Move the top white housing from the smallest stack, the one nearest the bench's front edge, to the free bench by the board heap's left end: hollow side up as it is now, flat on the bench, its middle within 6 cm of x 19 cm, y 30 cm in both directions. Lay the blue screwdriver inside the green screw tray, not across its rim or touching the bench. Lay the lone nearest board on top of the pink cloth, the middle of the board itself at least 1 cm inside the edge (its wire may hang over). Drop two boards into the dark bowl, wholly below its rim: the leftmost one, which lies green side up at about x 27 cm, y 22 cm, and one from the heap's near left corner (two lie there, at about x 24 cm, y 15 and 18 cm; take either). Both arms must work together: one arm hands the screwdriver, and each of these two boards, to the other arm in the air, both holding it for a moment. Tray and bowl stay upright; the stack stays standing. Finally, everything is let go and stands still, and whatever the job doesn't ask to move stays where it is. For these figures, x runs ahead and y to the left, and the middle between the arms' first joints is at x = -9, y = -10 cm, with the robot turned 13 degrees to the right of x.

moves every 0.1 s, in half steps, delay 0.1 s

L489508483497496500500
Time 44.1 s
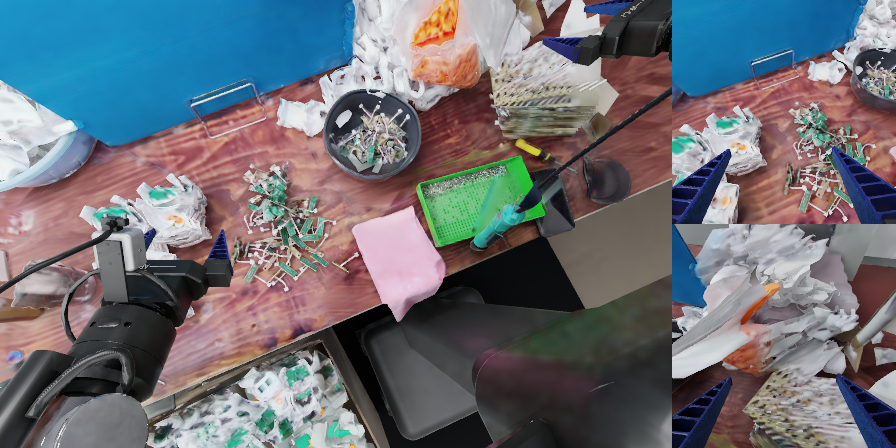C579 R600619363448557564578501563104e674592269 L445621271500559581600502499104e487591167

L476516468494492500500
L456532439489486497493
L443540418486480494493
L433546406484478496491
L432548404483478497494
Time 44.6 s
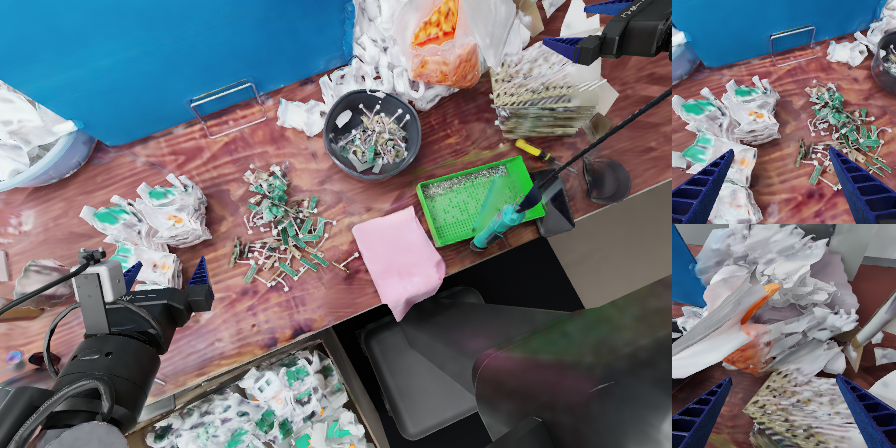C579 R600619363448557564578501563104e674592269 L435628257492565576599500510096e489589164

L433560406483476494493
L436568411484478496495
L447574425486482497495
L459576439489486497500
L473558462494490497500
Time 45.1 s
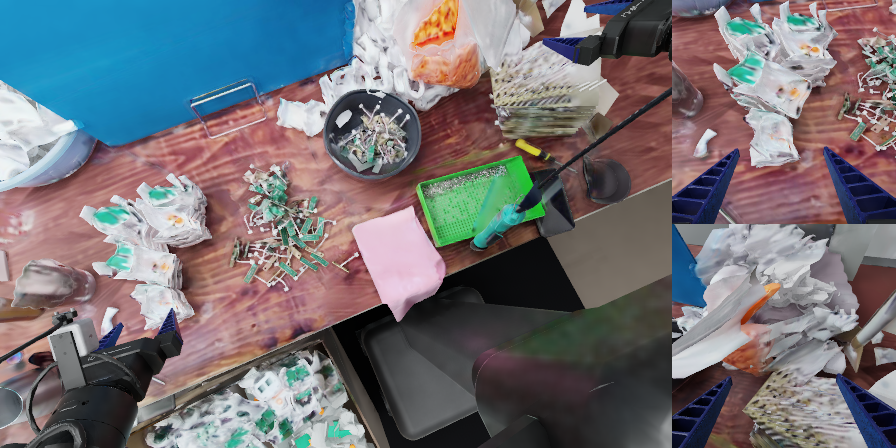C579 R600619363448557564578501563104e674592269 L419645236481575563596500528087e489588162

L483540475497494497500
L491518489
L497506497
L499500504
hold
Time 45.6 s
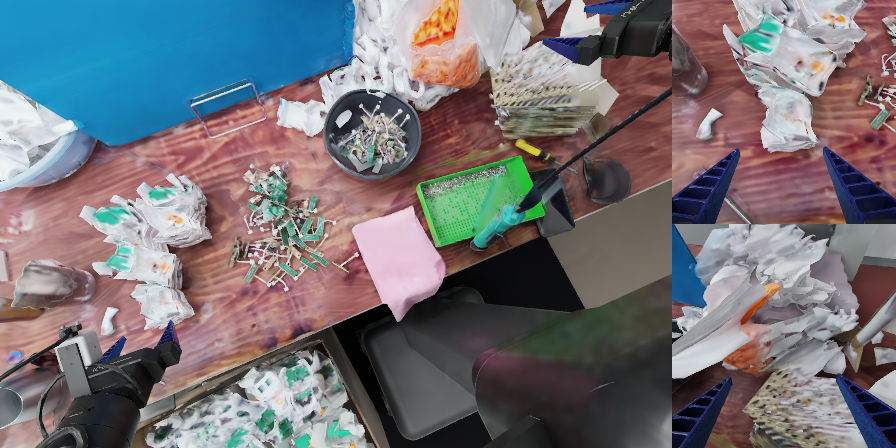C579 R600619363448557564578501563104e674592269 L416652231480577561595500532086e489590164

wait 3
L503516514500496500500
L506534525500492500500
L507546538500494500500
L500550542501496501500
L496542535
L496534524
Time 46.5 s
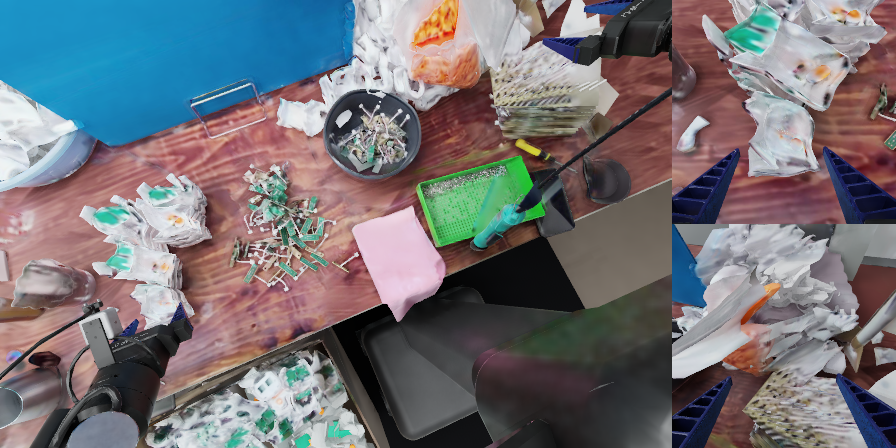C579 R600619363448557564578501563104e674592269 L416661238476576560593501536086e489594168

L494520517
L497516511
L499508504499498499460
L501504501499498499460
L501500501500500500471
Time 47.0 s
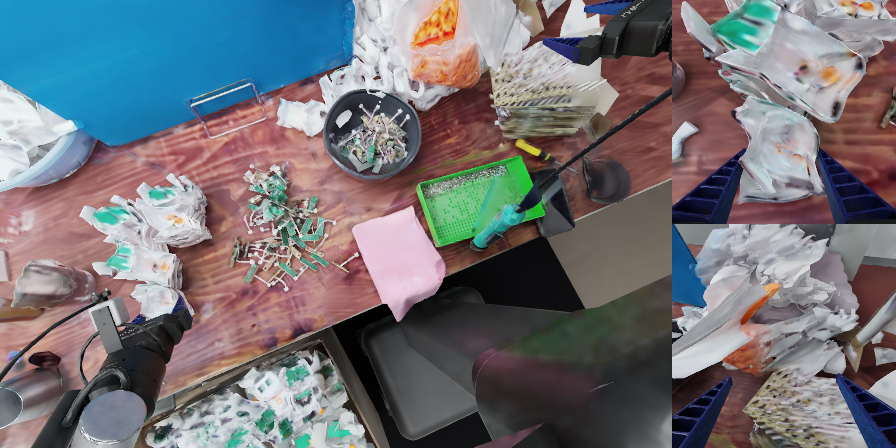C579 R600619363448557564578501563104e674592269 L415666241476577559593500537067e488596172

L501500501500502500480e496492496
L501500501500500500481e496492496
L501502496500500500481
hold
hold
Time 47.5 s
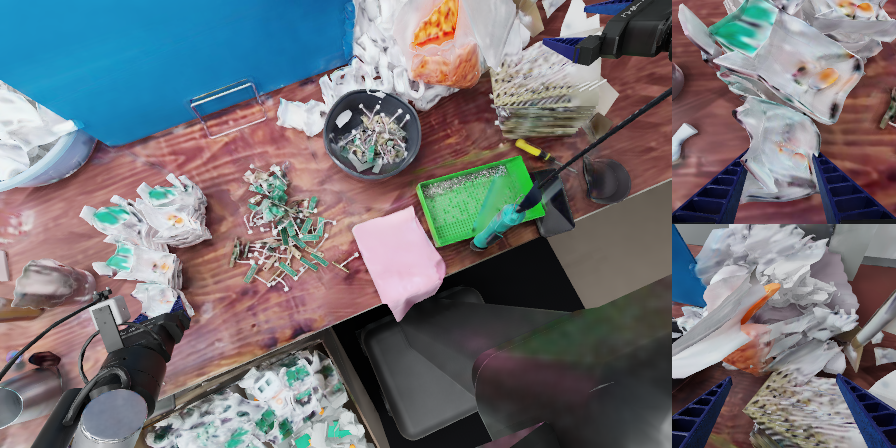C579 R600619363448557564578501563104e674592269 L415665242476577560593500536062e487596172

hold
hold
hold
hold
L499482493
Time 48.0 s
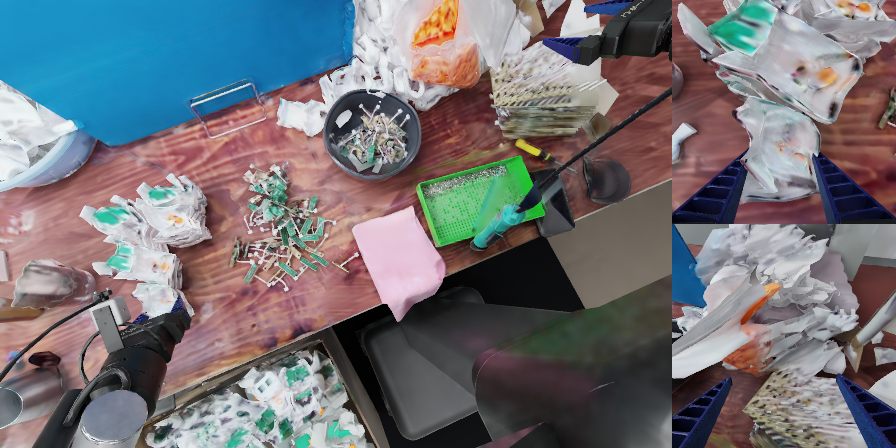C579 R600619363448557564578501563104e674592269 L415665242477576560593500536062e488595171

L497464486
L521462476499488501490
L552470467500476500490
L588504468501468501490
L599528474500460503490
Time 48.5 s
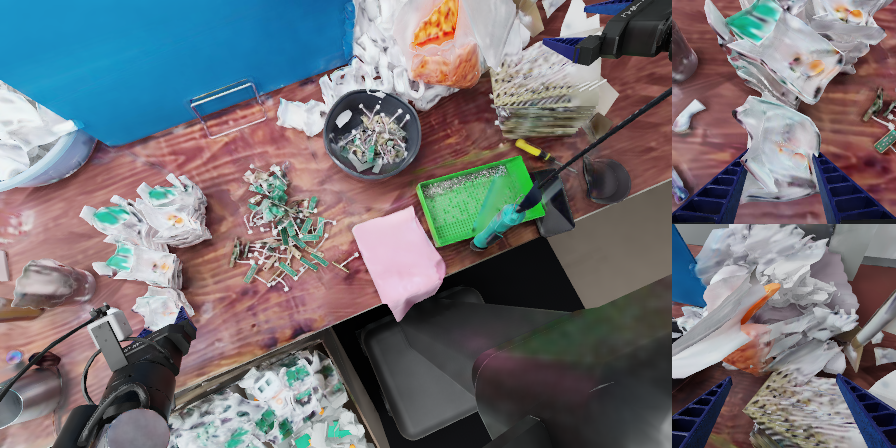C579 R600619363448557564578501563104e674592269 L422660235469577556587500549062e497595164

L607542483501464499490
L593538485503470500490
L568538488503482500490
L547534493503494500490e537486486
L528528491e504476473
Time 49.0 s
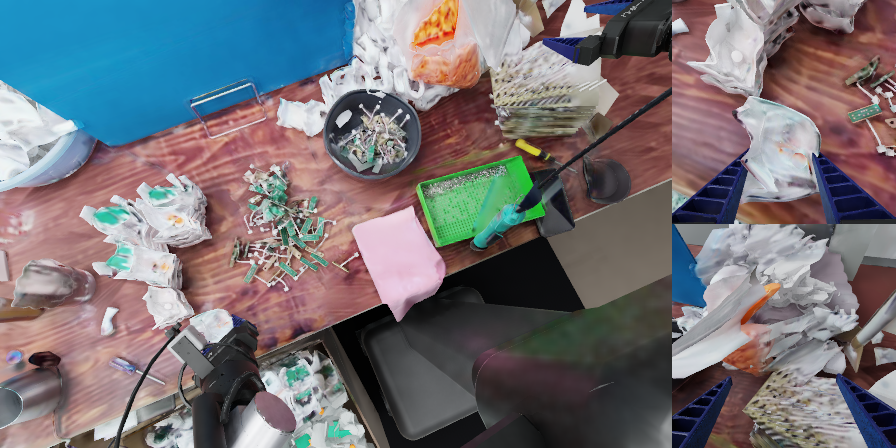C579 R600619363448557564578501563104e674592269 L443671230455576546571499570062e527601163

L525530489
L516520493
L511514494
L506506497500498500523e484484482
L503504500500500500523e476480479
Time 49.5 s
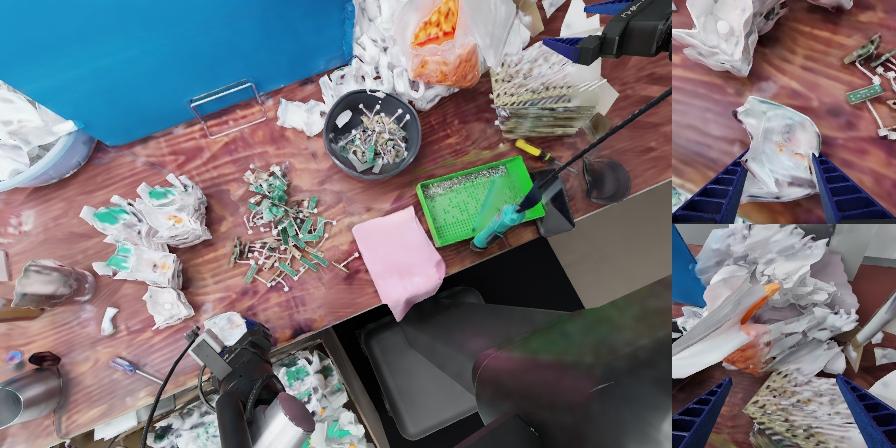C579 R600619363448557564578501563104e674592269 L448676228454576546570499571064e528598160

L503502500499502501516
hold
hold
hold
hold
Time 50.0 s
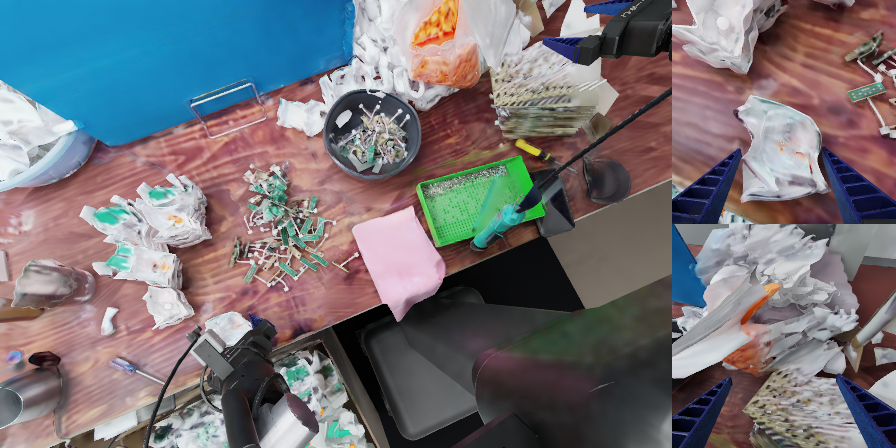C579 R600619363448557564578501563104e674592269 L448676228454576545570500571083e526596157

L503478500
L504456496
L491428489499498499500
L482408482497496497500e467454462
L433442473493488493487e428474482
L395490464489480489487
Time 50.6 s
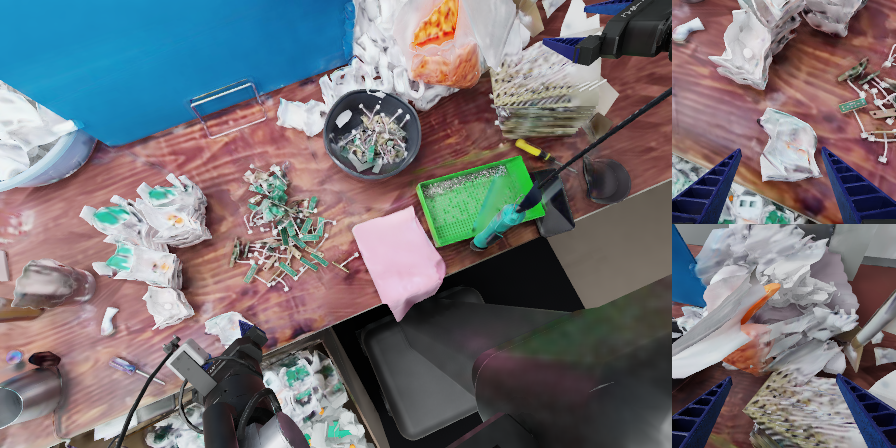C579 R600619363448557564578501563104e674592269 L445662225455579542568498574080e521590153

L374508462490476487482
L377512462490476484488
L375514461489474486483
L377514462489474486488
L391512465490478484485
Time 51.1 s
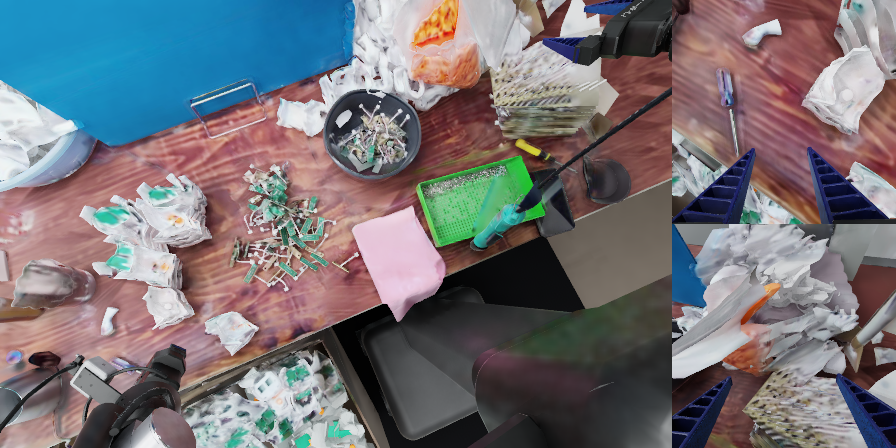C579 R600619363448557564578501563104e674592269 L415664215460588525550499586052e494590161

L401510469491480489490
L429510478494484492491
L453508485496490493495
L477504492497496497500
L493502499
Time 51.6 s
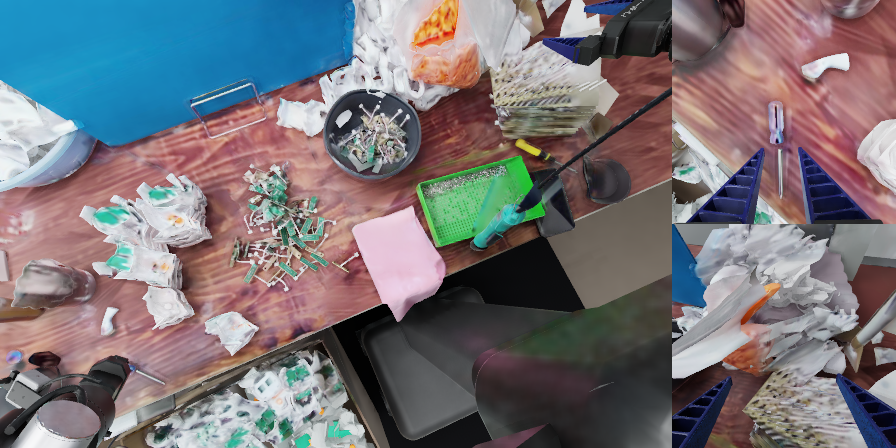C579 R600619363448557564578501563104e674592269 L396666208465593514538500592036e477587173

hold
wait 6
L490514501
L480528503
L480536503
L480536503
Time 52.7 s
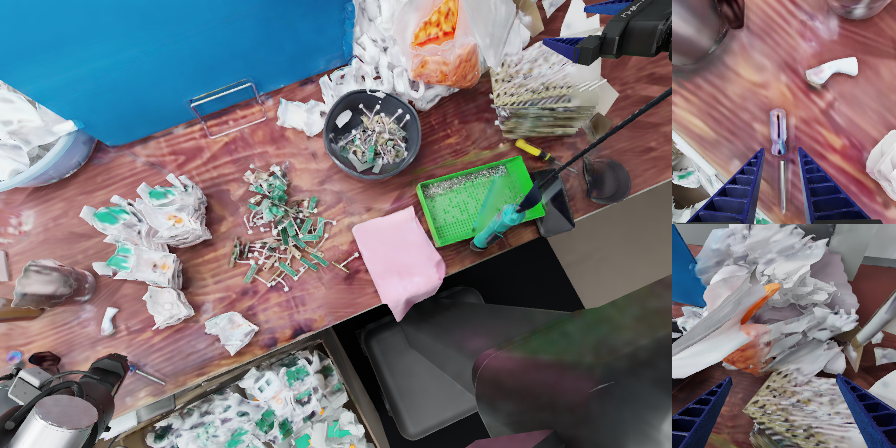C579 R600619363448557564578501563104e674592269 L393671209465593514538500592036e475588177

L483530503
L489524503
L492516503
L493512501
L496506501500498500471
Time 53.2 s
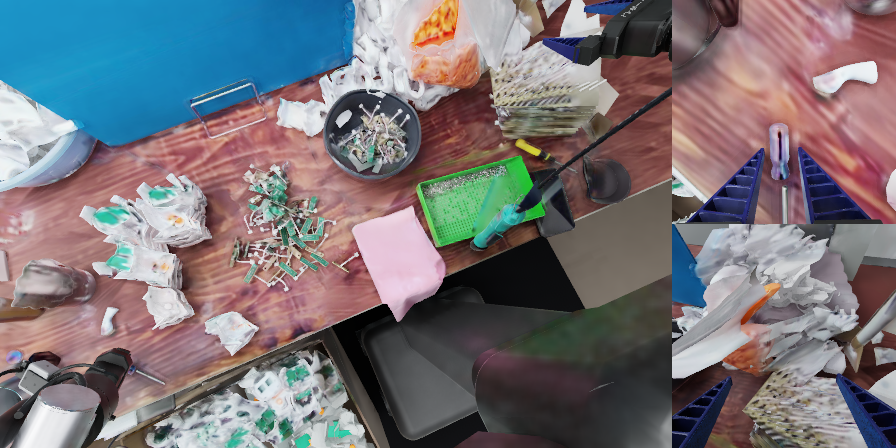C579 R600619363448557564578501563104e674592269 L390678210465593514538500592036e472589184

L499500501500498500471
L500500500499500499484
L500500500500500500489
L500500500500500500489
L501500499500500500489
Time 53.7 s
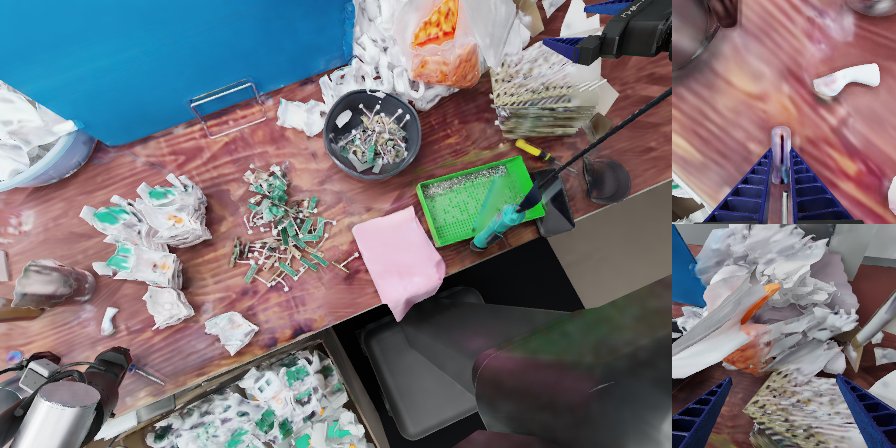C579 R600619363448557564578501563104e674592269 L390678210465593514538500593019e472589185

L500500497
hold
L506480500
L510460501
L521430513503502500490
L533410521
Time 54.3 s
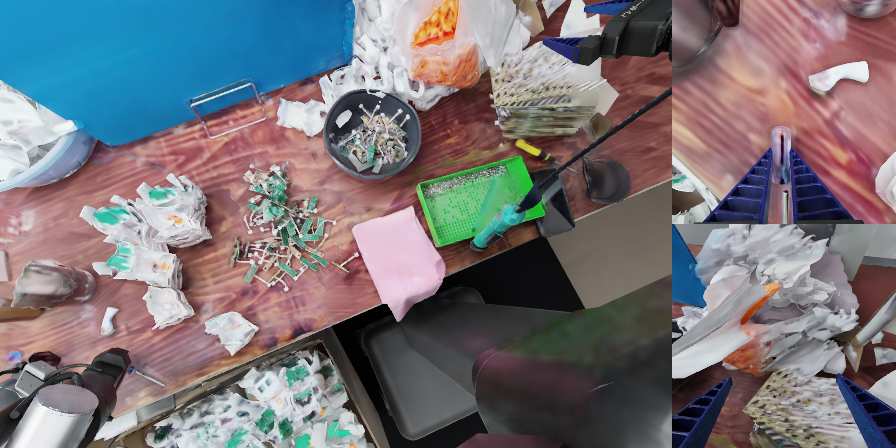C579 R600619363448557564578501563104e674592269 L393673210466593514537499593019e473588181

L554420548508506500490
L572440569513510499490
L585464579516510496490
L585476584518510496490
R489502492496498501500 L589482586517510494490
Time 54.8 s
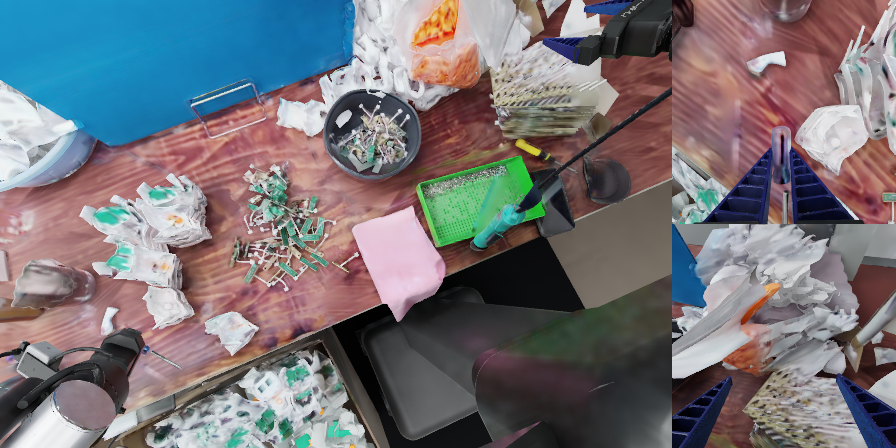C579 R600619363448557564578501563104e674592269 L410658225470592525541489590019e480588170

R476504485493496501500 L588482584517510494490
R457508472487492501491 L589482586518510496490
R443510463483488503491 L591482584517508494490
R431510456480484503486 L591482584517510494490
R423514449477484503490 L588480587518510496490
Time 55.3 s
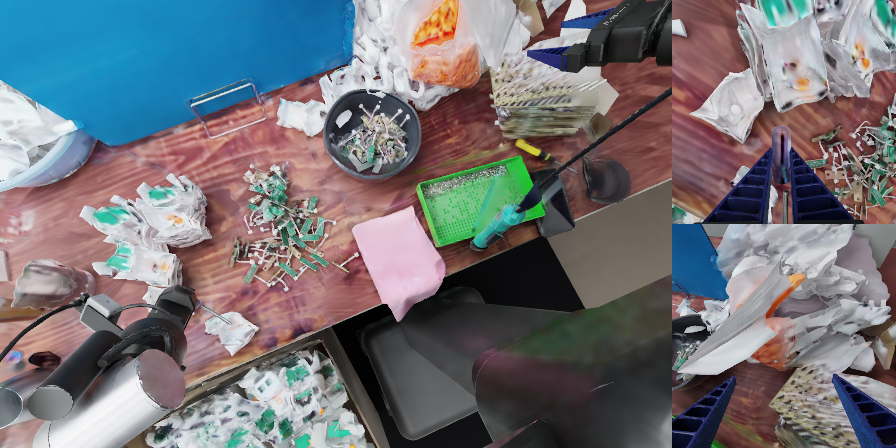C579 R590621356443562553573510568094e671593274 L433653247477588541546472584019e488594169

R421514447475484503486 L589480589520510494490
R419514448475484503490 L589478589520510494490
R419514451476484504487 L587480589518508496490
R418516447476484504491 L590478592518508496490
R419516445475484503487 L592478592520510494490
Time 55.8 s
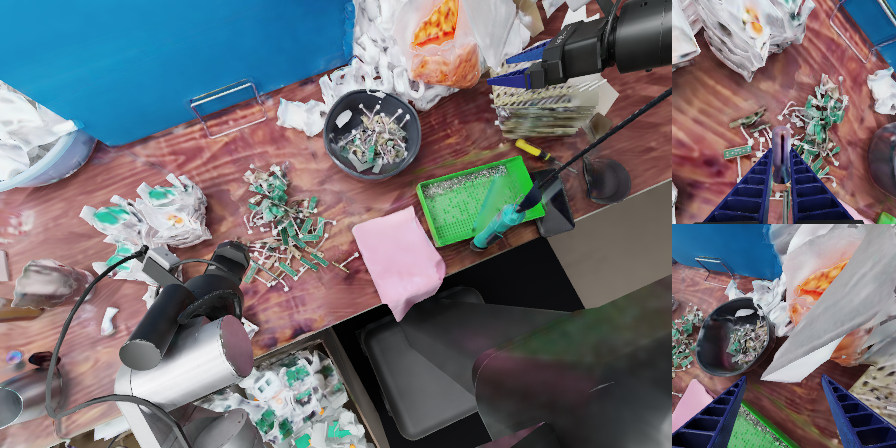C579 R570625342435570529562528573073e661594285 L456649269485581556550457575019e495602174

R419514445475484503490 L591478590520510494490
R419514448475484503486 L591480587520510494490
R421516447473484504490 L592478589520510494490
R421516447473484504487 L591478587518508493490e537532548
R421516447475484503491 L592476589520508494490
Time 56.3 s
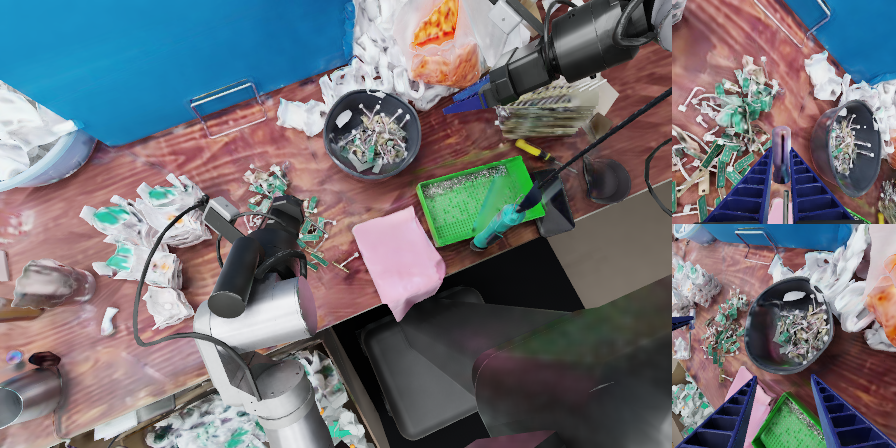C579 R548629328430571502550548572052e646597294 L479645291494572569552443563019e502610184

R423514449477486503487 L592476589520510494490
R425514451477486503491 L594478587518510493490
R438514458479486502490 L581482577517508494490e504510535
R448512465482490501494 L572484569514506494490e492504528
R463508475487494501494 L551492548510506499490
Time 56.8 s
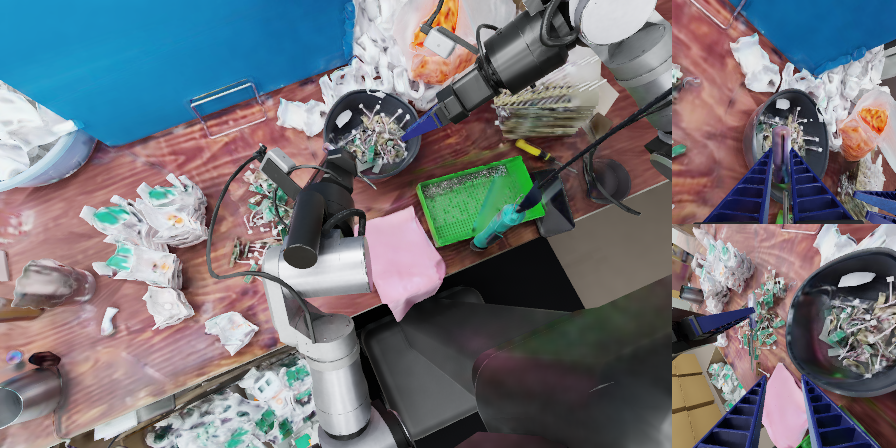C579 R530633315429567478539563567035e630598297 L502640312503560580552431550019e509615195

R474506480492494503500 L538492535508506497490
R486502492 L517496517e487498507
R494500497 L504496507e484496501
hold
hold
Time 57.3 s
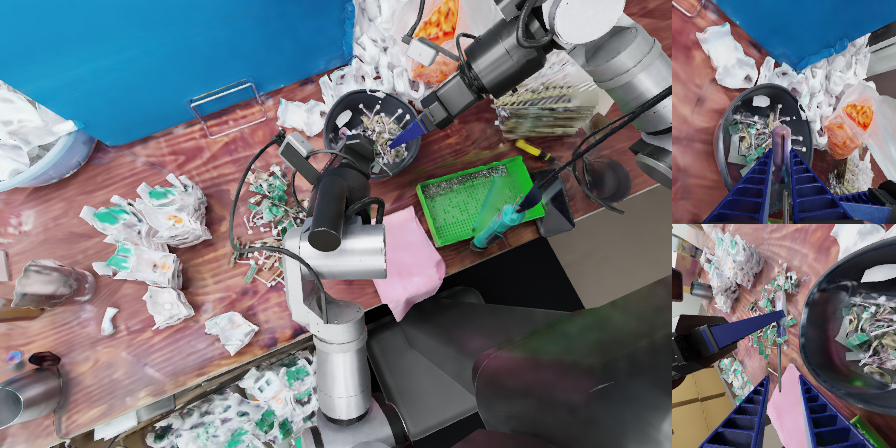C579 R525634312429565473537567564031e625598298 L508639318506556583552428545019e508615198

hold
R486508494
R473516487
R470520485
R470522487
R476520490
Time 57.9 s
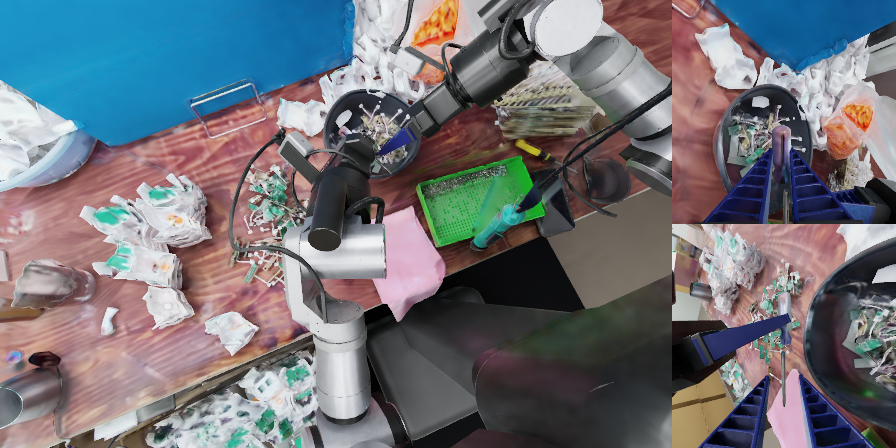C579 R520637310429564473536567564031e621599297 L508639318506556583553428545019e507615198

R480518492
R486514494
R490510496
R496506499500500497469e501492510
R500502500500500497469e504492510
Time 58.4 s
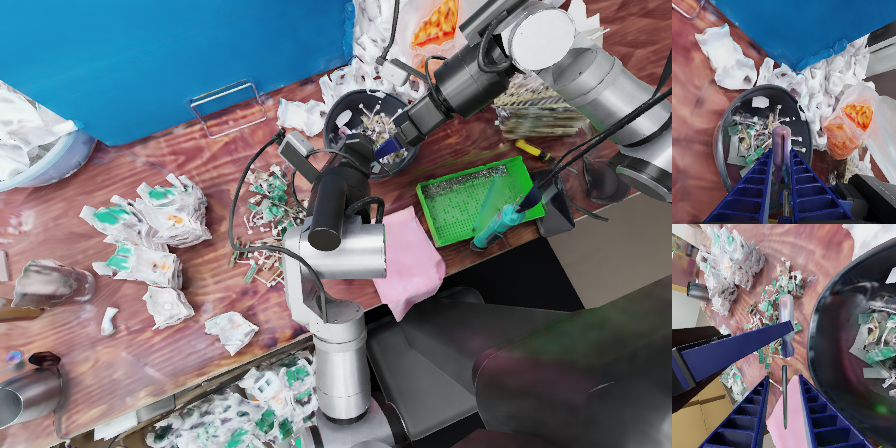C579 R516640308429565472537568564024e618600296 L508639318506556583553428545019e507615198

R501502504501500499483
hold
hold
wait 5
L501500499500500500522
L501500499500500500522
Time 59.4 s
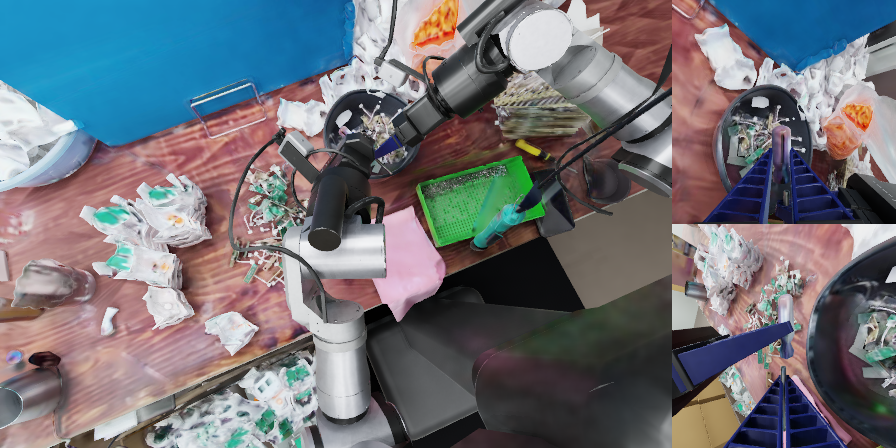C579 R516640308429565472537567564005e618599297 L508639318506556583553428545021e507615197

L500488480500500500515
L500476463e473486465
R520502500506496497496 L495492431490498501500e470480448
R542506500511490494496 L498510405480500503500
R576514500520482489496 L501538394470498504494
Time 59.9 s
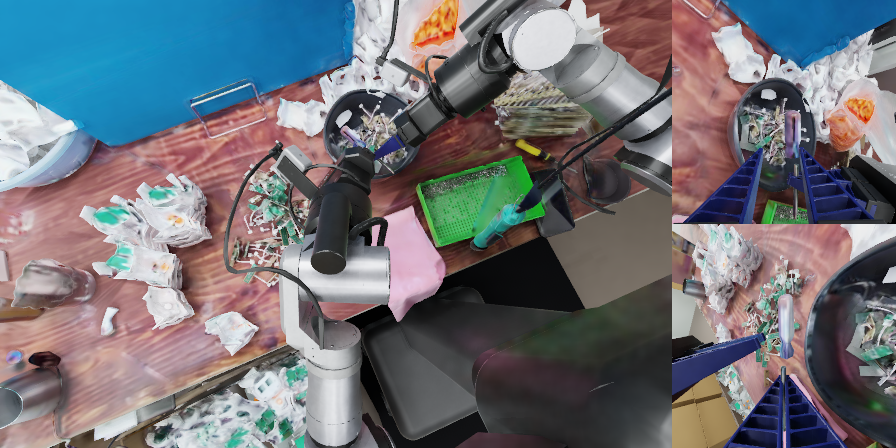C579 R518640308431567473536565567005e621598297 L507637308505560580553431549039e504612190

R599518500525476483496 L500556393466496506494
R613520499528474480496 L502564390462498504493
R619520499531472480496 L501564391462498504495
R622522499531470480496 L501564394465498504493e518486462
R622520499531470480496 L502566390463498506495e522486463
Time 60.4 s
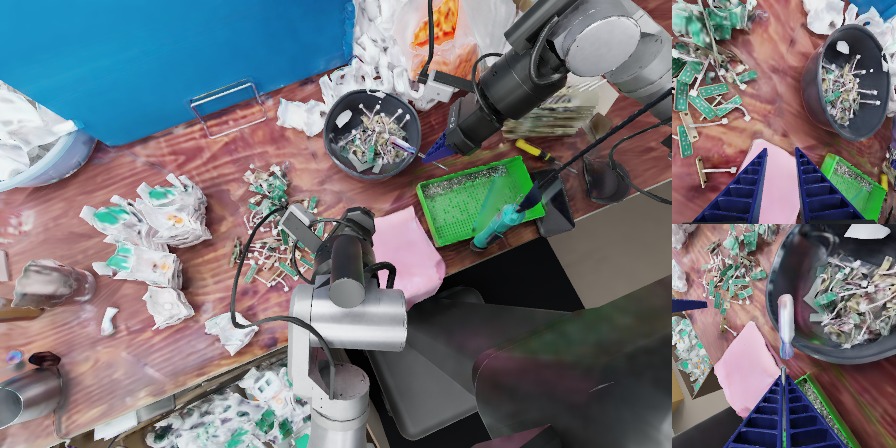C579 R546645309448583478527540588005e637595299 L506652279500583556555453569029e504608178

R623520498531472480496 L502558401466498503494
R622520497531472480496 L505550412470498502500
R620530492530472481496 L501538434477498503500
R617536490528472480496 L504528453484498501500
R590562477520480486496 L501514479493498501500
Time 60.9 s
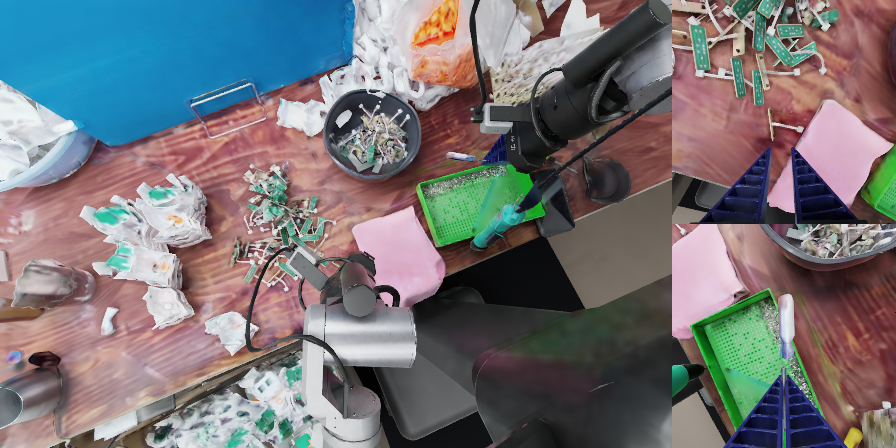C579 R577652310468595494506508599005e656589295 L507665258496594534556474579022e507605172

R561582467511488491496 L501506490
R539578463503494494496 L501502496
R518560470
R508546480
R507536482
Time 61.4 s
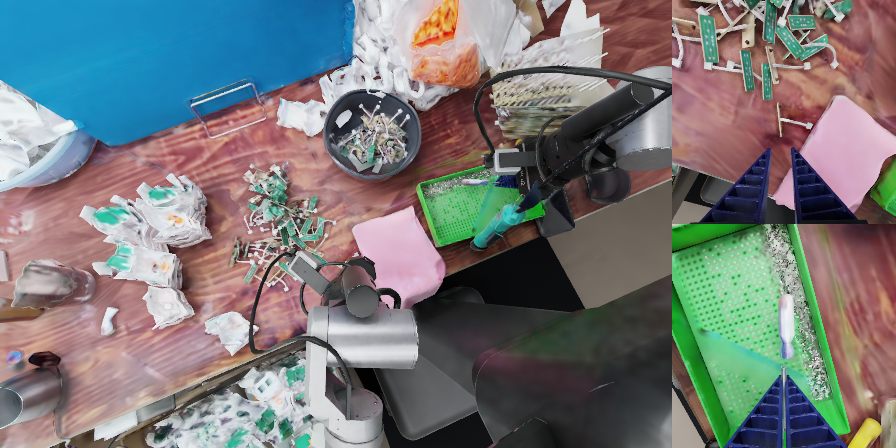C579 R589668304474596500498500600005e665590287 L507666256495595531555476580022e507605171

R506524489
R504516490
R503510494500500500526
R501506496500500500526
R501482499499500499518
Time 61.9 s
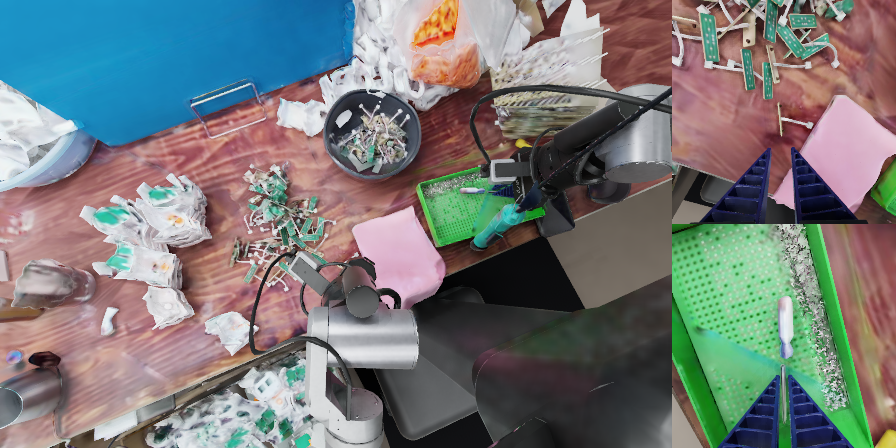C579 R589673302474596500498500600018e666591285 L507666256495595531555476580022e508605171

R503462500
R494432520497506506500
R489412531490512510500
R480414548487516516500
R476426555486518517500
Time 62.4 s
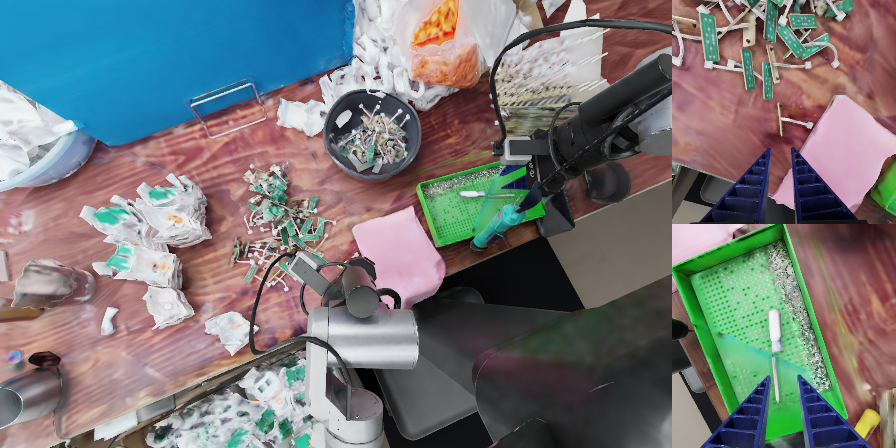C579 R587658305468595495504507600028e667587289 L507666256495595531555476580022e508605171

R485450547487516513500
R490464535492512509500
R497484514496506504500
R501496507
hold
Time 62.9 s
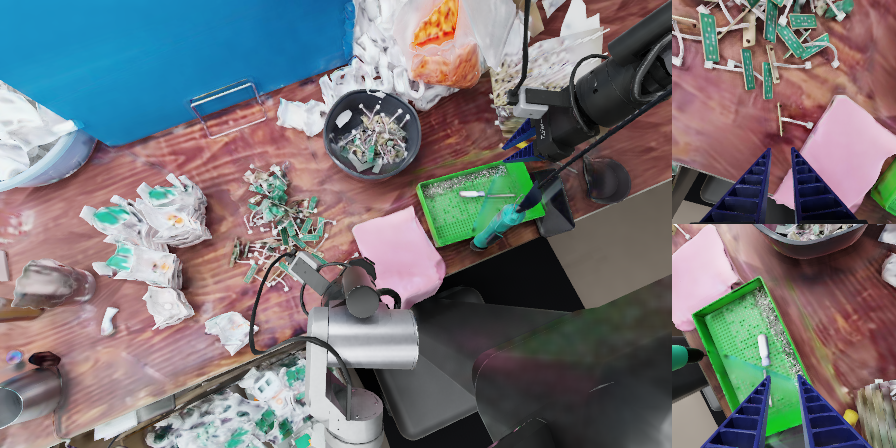C579 R583648313459591491512516598028e667583292 L507666256495595531555476580022e508605171

hold
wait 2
L497514506
L496530510500498500500
L496536513
L499534513
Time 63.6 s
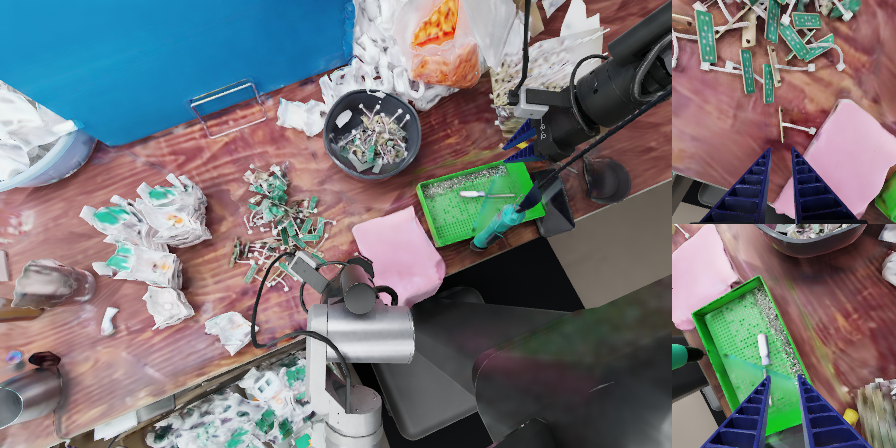C579 R584648313459591491512516598028e667583292 L506670257495595531554476581022e508606172

L499528513
L499524510
L499518507
L500512506
L500506506500500500478
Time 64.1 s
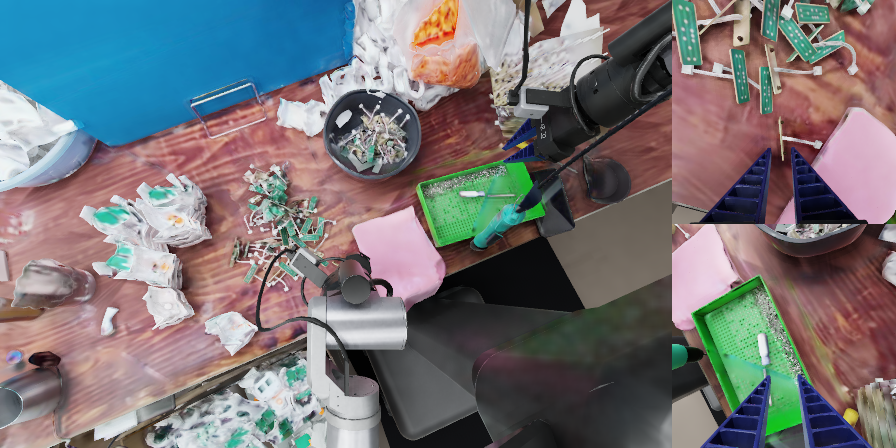C579 R584648313459591491512516598028e667583292 L506676259495595531554477581022e509607173

L499502504500500500478
L500500503500500500491
hold
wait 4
L501482501
L504462501
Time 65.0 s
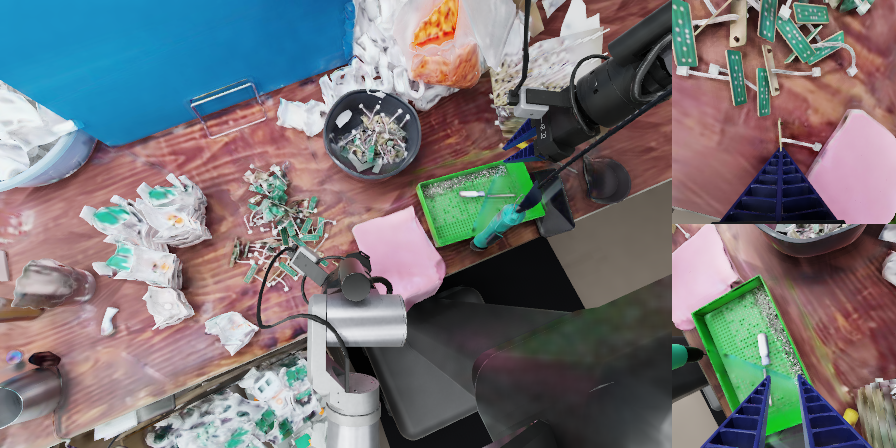C579 R584648313459591491512516598028e667583292 L506676259495595531554477581001e509608175

L534446514503510500499
L562442520503520500499
L589460526501530499499
L599478531501534499499
L584500524501526499499
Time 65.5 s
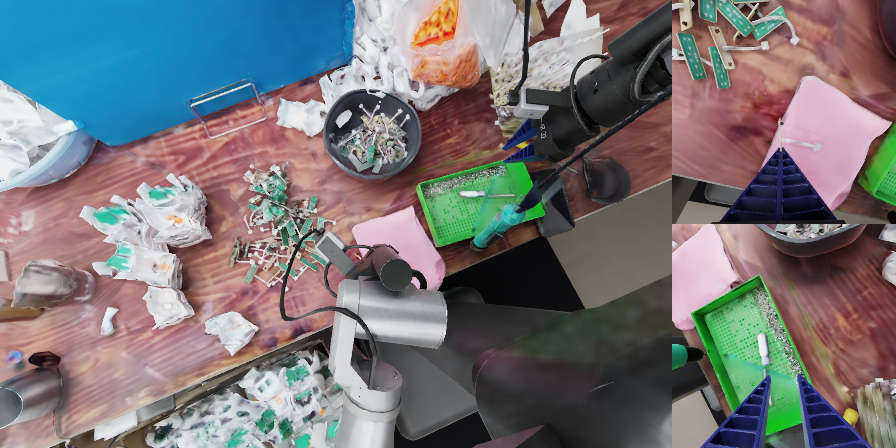C579 R584648313459591491512516598028e667583292 L520666262500595530566477572001e509610179

L558514515503518500500
L533524507501508499500
L518526504
L508522503e490500504
L508516500e487498504
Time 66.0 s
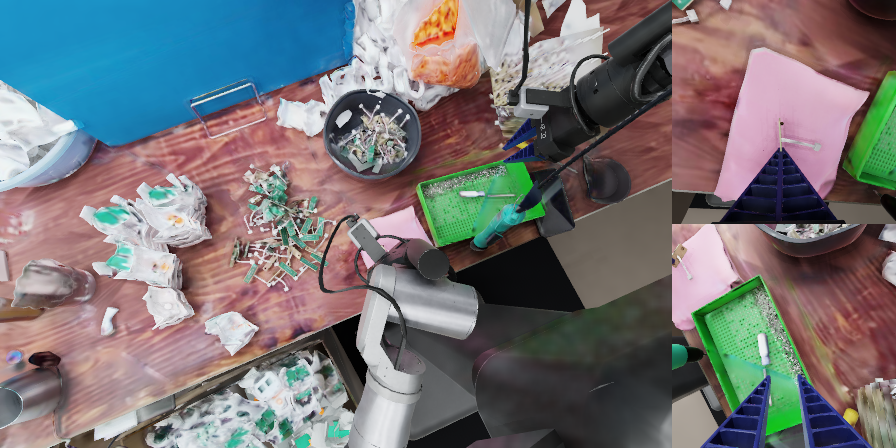C579 R584648313459591491512516598028e667583292 L531670266504595531573476564001e511612183

L501508501500502503522
L500502500500502500522
L500500500500500500514
hold
hold
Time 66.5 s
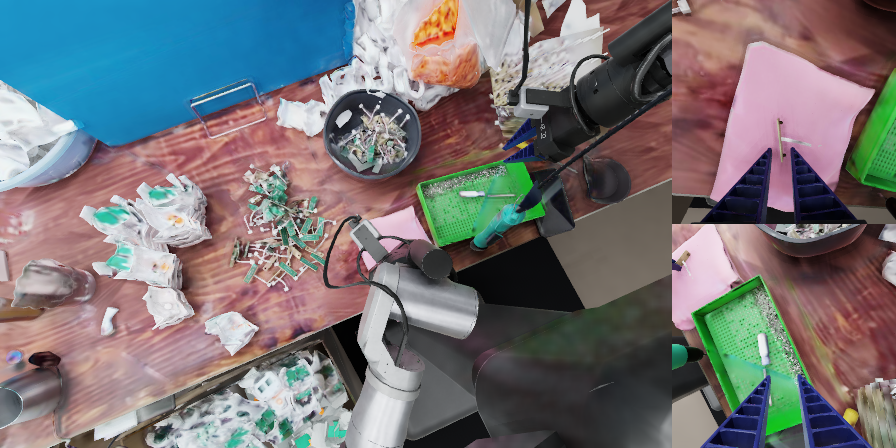C579 R584648313459591491512516598028e667583292 L532672265503595531573477564021e510612184

hold
hold
L500480494
L499460487
L474452483499516501500
L449456478496532504500
